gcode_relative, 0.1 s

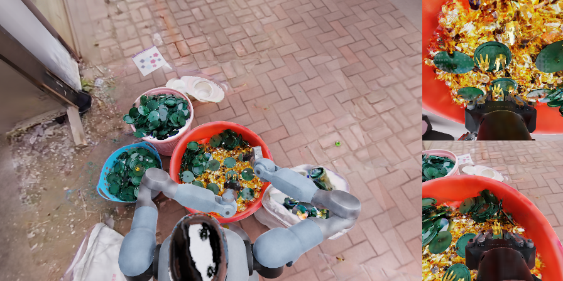R 526 -238 467, 58 17 -80, 20 -98 -6, 21. L 386 -170 427, 64 -23 -73, 25 96 -9, 24. Camera 43 -36 1774, 40 -1 -92, -5 -100 -1

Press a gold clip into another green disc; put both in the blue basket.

T1 G91 G1 X-2.6 Y-0.9 Z-6.8 A0.0 B0.0 C0.0 S0.0
T2 G91 G1 X0.2 Y-0.4 Z-0.8 A0.0 B0.0 C0.0 S19.3
